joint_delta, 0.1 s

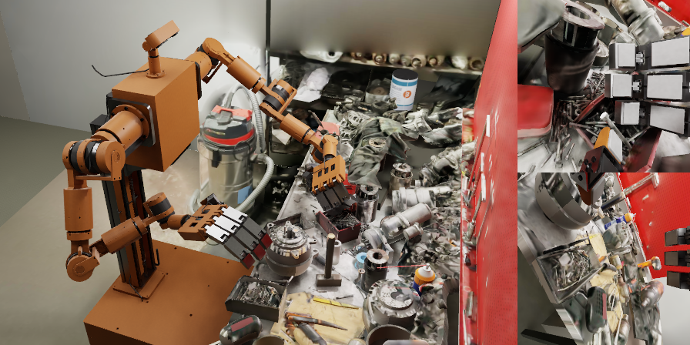R joints 102 -63 -130 -117 -88 70 101, 465 -356 209, 55 25 -80, -37 93 3, 114, tips -129 -32 147, -226 -161 109, -205 -195 105, -177 -220 91. L joints -144 -87 -49 22 -133 -67 -33, 650 73 60, 43 21 -88, 81 -53 26, 9, tips -134 68 120, -118 89 113, -81 102 111, -59 127 100. Camera 915 -1471 1281, -28 78 -56, 94 34 0

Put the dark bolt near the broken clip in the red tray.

Rt500500500i501501501m501500501r500500500 L503500502501501504496499t500500500i500500500m500500500r500500500
